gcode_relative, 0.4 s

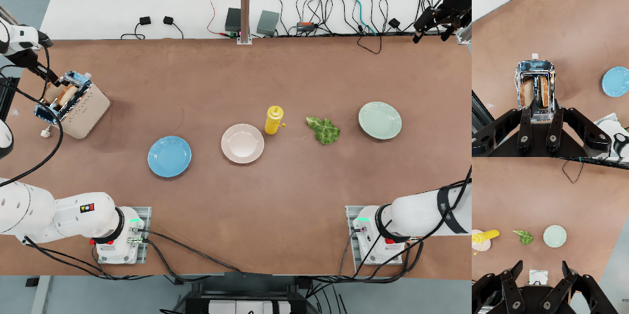R 526 -568 442, -16 -1 -99, 8 -100 -1, 88. L 512 744 290, -2 1 -100, -48 -88 0, 46. Camera -59 32 1042, 32 1 -95, -1 -100 -2

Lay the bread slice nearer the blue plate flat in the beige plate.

T2 G91 G1 X-0.3 Y-0.5 Z-4.7 A-0.2 B0.1 C0.1 S46.1
